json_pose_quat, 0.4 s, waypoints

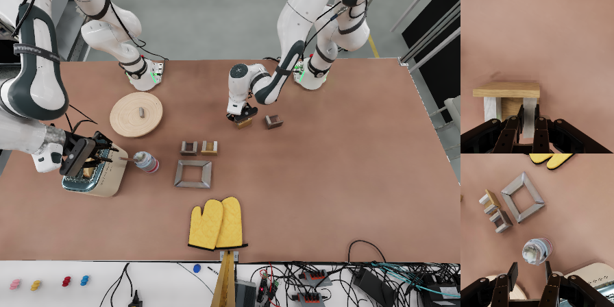R 589 -435 281, -11 31 -95, 81 -52 -27, 44. L 293 61 38, 4 1 -100, 47 -88 1, 17. Camera 828 28 931, -35 -1 -94, 0 100 -1
{"right": {"position": [0.589, -0.435, 0.281], "rotation": [0.164, -0.872, -0.460, -0.022], "gripper": 0.044}, "left": {"position": [0.293, 0.061, 0.038], "rotation": [0.002, -0.970, -0.243, -0.019], "gripper": 0.017}}

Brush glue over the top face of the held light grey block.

{"right": {"position": [0.590, -0.445, 0.283], "rotation": [0.146, -0.876, -0.460, 0.001]}, "left": {"position": [0.295, 0.058, 0.033], "rotation": [0.004, -0.972, -0.234, -0.024], "gripper": 0.000}}
